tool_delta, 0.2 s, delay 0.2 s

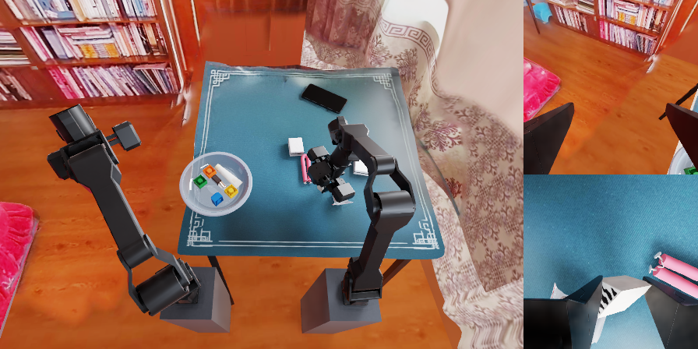R 198 879 462, -23 97 -10, -43 -1 90, 37. L -398 637 444, -43 65 63, 84 2 55, 86. Camera 920, 1 87 50, 100 -1 0

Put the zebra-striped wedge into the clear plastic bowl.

R549517466498501508496 L500500500
